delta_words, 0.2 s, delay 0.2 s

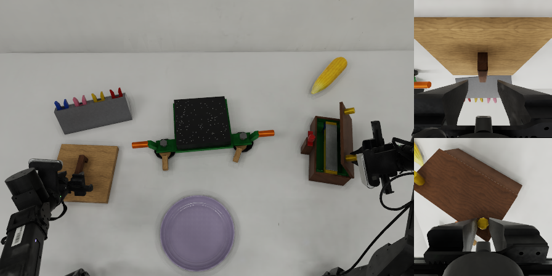R 363 743 333, -37 84 39, 16 47 -87, 17. L -389 814 321, 4 68 73, -100 0 5, 45. Camera 885, -2 88 47, 100 2 0

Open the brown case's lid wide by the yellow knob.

R right 59 down 8 near 11 tipaway 7 cw 15 tipleft 20 close 3 L right 0 open 1
